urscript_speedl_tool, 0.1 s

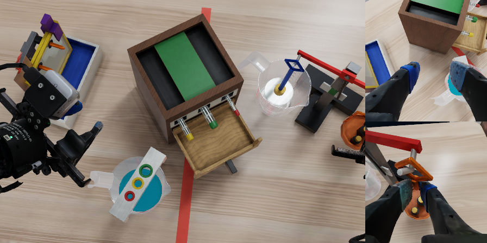R 311 666 202, 16 47 87, 98 1 -18, 8. L -130 588 183, 53 67 51, 70 -1 -71, 35. Camera 818, 0 96 29, 100 0 0

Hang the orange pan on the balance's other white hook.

speedl(in_tool([-0.017, -0.003, 0.005, 0.00, 0.00, 0.00]), a=5) # right
rq_move(255) # right
speedl(in_tool([0.000, 0.000, 0.000, 0.00, 0.00, 0.00]), a=5) # left
rq_move(158) # left
